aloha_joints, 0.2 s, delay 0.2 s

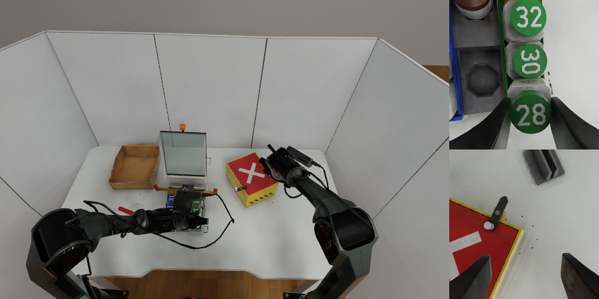R joints 19 98 -73 -27 54 72, 395 -259 196, 37 -24 -90, -62 -78 -5, 59. L joints -46 100 -44 38 16 -77, 269 64 97, 41 -22 -88, -14 -97 18, 33. Camera -103 -45 923, 65 -1 -76, 1 -100 2
[-0.811, 1.751, -0.768, 0.664, 0.281, -1.351, 0.33, 0.324, 1.718, -1.274, -0.474, 0.942, 1.257, 0.59]

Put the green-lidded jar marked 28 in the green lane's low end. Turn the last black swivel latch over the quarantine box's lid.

[-0.798, 1.769, -0.767, 0.768, 0.252, -1.448, 0.00, 0.324, 1.718, -1.274, -0.474, 0.942, 1.257, 0.60]
